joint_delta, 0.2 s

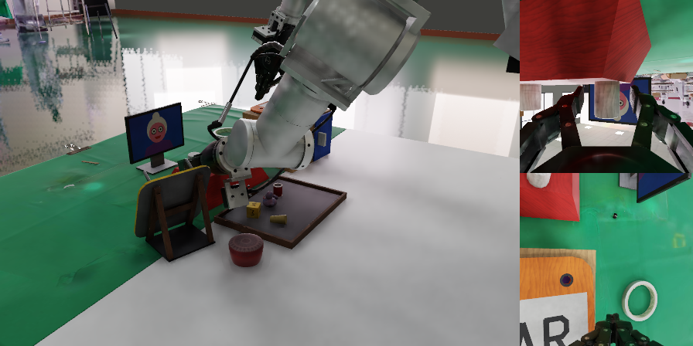R joints 73 18 -129 39 35 -63 16, 622 -278 164, 40 -5 -92, 91 -10 40, 0. L joints -46 -16 161 -30 -38 -26 79, 578 63 82, 80 -43 -42, 48 88 0, 57. Camera -96 820 501, 50 -76 -40, -84 -55 0

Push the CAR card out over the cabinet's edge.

L546425433335468575577501
